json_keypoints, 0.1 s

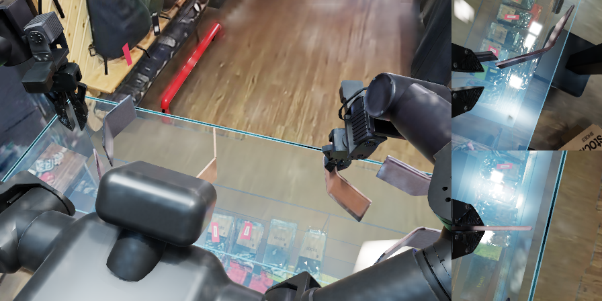R 476 -246 115, 25 8 -97, 33 -94 1, 5. L 314 399 169, -18 -8 -98, -43 90 0, 19. Camera -121 -193 852, 57 23 -78, 38 -93 0
{"right": {"points": [446.1, -255.2, 230.5, 471.5, -234.0, 114.5, 479.7, -257.6, 114.6]}, "left": {"points": [335.7, 408.6, 287.1, 306.1, 416.3, 169.4, 322.9, 380.8, 169.5]}}

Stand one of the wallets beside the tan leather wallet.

{"right": {"points": [437.5, -229.5, 239.9, 456.2, -202.2, 124.1, 468.3, -218.2, 124.0]}, "left": {"points": [335.7, 408.7, 287.4, 306.1, 416.6, 169.6, 323.0, 380.6, 169.7]}}
